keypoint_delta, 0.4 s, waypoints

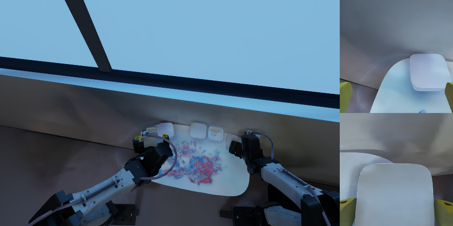R 353 866 263, 19 81 55, 95 -2 -30, 79. L -86 758 277, -7 51 86, 100 1 8, 93. Camera 898, -1 89 46, 100 1 0

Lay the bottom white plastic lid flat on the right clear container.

R498490506504492507495496510 L500500500505500500496500500
